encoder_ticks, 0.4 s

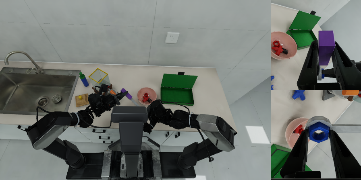R joints 58 82 -51 9 -16 -99, 229 -78 211, 51 50 -70, 34 63 69, 27. L joints -47 85 -38 -50 -4 -37, 295 39 318, 63 -77 -8, -52 -49 70, 18. Camera -95 -14 981, 52 -1 -85, 0 -100 1
2707,2982,1465,2147,1866,919,27,1508,3012,1621,1483,2004,1624,18

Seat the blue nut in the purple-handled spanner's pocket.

2705,2998,1464,2136,1865,916,0,1506,3011,1614,1492,2005,1624,0
